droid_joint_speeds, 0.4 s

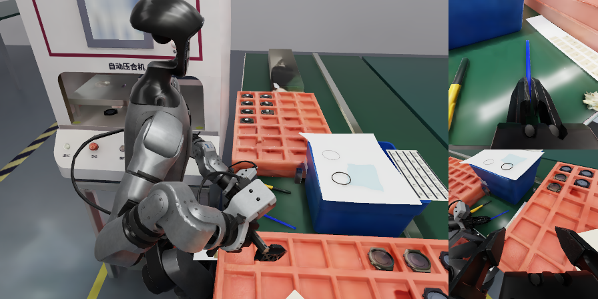R joints 21 -37 -71 -47 27 74 72, 168 -284 182, 76 31 -58, 34 -94 -5, 80. L joints -16 25 -55 -23 -30 36 29, 221 -58 8, 65 -56 -51, -65 -76 1, 6. Camera 33 -637 606, 14 82 -55, 99 -16 0

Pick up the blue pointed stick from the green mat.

[0.00, 0.00, 0.00, 0.00, 0.00, 0.00, 0.00, 0.00, 0.24, 0.45, -0.01, -0.36, 0.03, -0.18, -0.11, 0.97]
